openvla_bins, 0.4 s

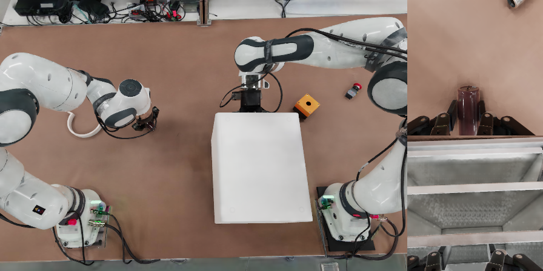R 181 -1 927, 3 99 16, 100 -3 0, 50. L -251 -49 1116, -6 29 95, 70 -67 25, 29. Camera 1038, -2 -36 -93

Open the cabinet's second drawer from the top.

128 127 128 129 128 128 151 128 128 128 128 128 128 1
